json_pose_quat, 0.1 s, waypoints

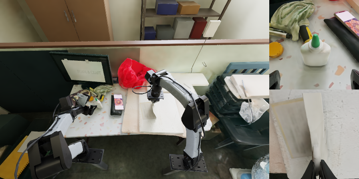R 327 -102 165, 2 1 -100, 4 -100 -1, 8. L 301 343 124, 76 -29 -59, -35 -94 1, 85. Camera -122 6 814, 65 3 -76, 6 -100 1
{"right": {"position": [0.327, -0.102, 0.165], "rotation": [0.005, -1.000, -0.018, -0.011], "gripper": 0.008}, "left": {"position": [0.301, 0.343, 0.124], "rotation": [0.084, 0.876, -0.159, 0.447], "gripper": 0.085}}

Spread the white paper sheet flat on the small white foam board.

{"right": {"position": [0.327, -0.150, 0.158], "rotation": [-0.007, -1.000, -0.021, 0.005], "gripper": 0.003}, "left": {"position": [0.301, 0.344, 0.124], "rotation": [0.087, 0.876, -0.161, 0.446], "gripper": 0.087}}
